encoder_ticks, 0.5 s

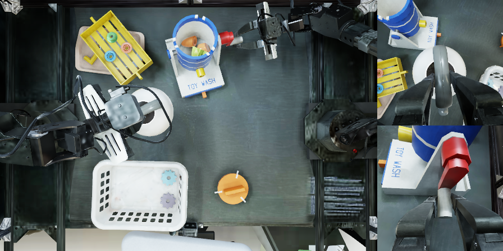R joints -64 12 34 82 55 -142, 267 -131 107, -10 86 -50, 95 24 22, 17. L joints -4 -21 15 20 65 -34, 41 121 305, 28 -53 -80, -90 -44 -2, 19. Camera 8 16 870, 1 -1 -100, 0 -100 1
1325,2181,2439,2978,2676,429,17,1997,1806,2218,2279,2792,1662,19

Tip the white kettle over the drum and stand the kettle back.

1325,2181,2439,2978,2676,429,0,2134,1597,2584,2098,2646,1966,0
